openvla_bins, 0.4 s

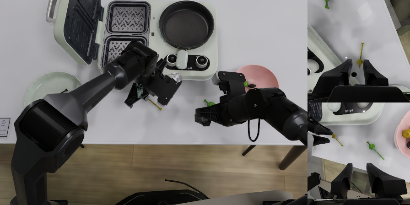R 144 37 804, -33 16 93, 94 3 33, 35. L -11 -33 866, 8 33 94, -63 75 -21, 25. Camera 857, -4 -34 -94

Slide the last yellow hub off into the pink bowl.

128 128 128 128 128 128 112 128 128 128 128 128 128 78
